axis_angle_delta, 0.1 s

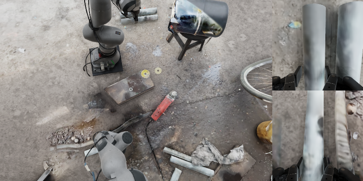R -107 -158 29, -42 -8 -90, -18 98 0, 43. L 253 813 21, 0 0 -100, 4 100 0, 52. Camera 88 -129 1465, 4 23 -97, 98 -18 0

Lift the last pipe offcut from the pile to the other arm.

right rotation: -0.28 -0.80 0.53 0.1; gripper: 0.3
left position: 0.0 0.0 0.0; gripper: 5.2
